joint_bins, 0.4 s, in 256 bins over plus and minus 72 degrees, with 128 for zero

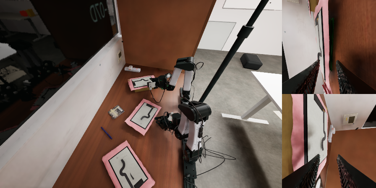R joints -8 100 16 67 30 -75, 348 -379 107, 76 -60 -26, 14 -24 96, 39. L joints -61 112 9 76 -33 75, 233 21 45, 84 -38 -39, -36 15 -92, 37. Camera 257 492 835, 15 -67 -73, -98 -21 0

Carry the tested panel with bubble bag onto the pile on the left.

128 128 128 128 128 128 114 136 130 137 123 135 132 108
